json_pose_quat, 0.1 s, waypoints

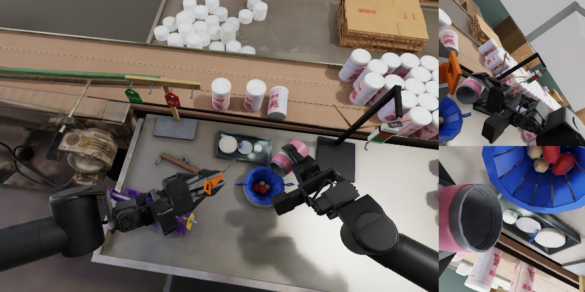R 470 -133 109, 72 33 -60, 41 49 77, 63. L 329 70 231, 56 -81 -17, -74 -39 -55, 18. Camera 156 37 785, 42 6 -90, 14 -99 0
{"right": {"position": [0.470, -0.133, 0.109], "rotation": [0.290, 0.373, 0.814, 0.338], "gripper": 0.063}, "left": {"position": [0.329, 0.070, 0.231], "rotation": [0.122, 0.546, -0.538, 0.631], "gripper": 0.018}}

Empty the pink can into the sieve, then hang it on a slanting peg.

{"right": {"position": [0.463, -0.129, 0.109], "rotation": [0.358, 0.336, 0.811, 0.318], "gripper": 0.022}, "left": {"position": [0.371, 0.094, 0.219], "rotation": [0.100, 0.671, -0.429, 0.596], "gripper": 0.000}}
